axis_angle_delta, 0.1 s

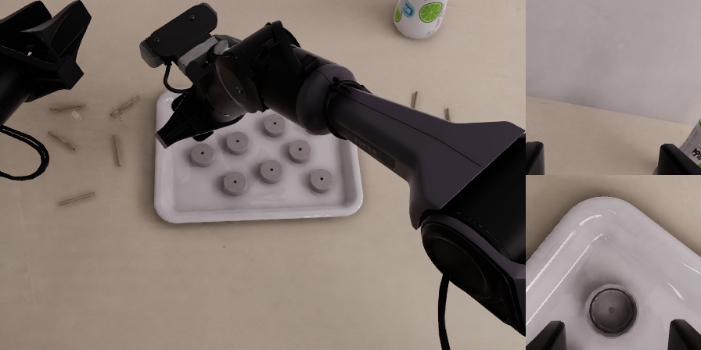R 387 70 64, 32 31 -90, 70 -72 0, 43. L 366 196 250, 91 -40 -11, -31 -85 43, 51. Camera 6 -1 696, 42 -1 -91, 4 -100 3

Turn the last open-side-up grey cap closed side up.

right position: 0.2 0.4 -1.2; rotation: -0.73 0.43 0.52 0.7; gripper: 4.4
left position: -0.9 0.5 1.7; rotation: -0.63 -0.78 0.01 4.9; gripper: 5.2
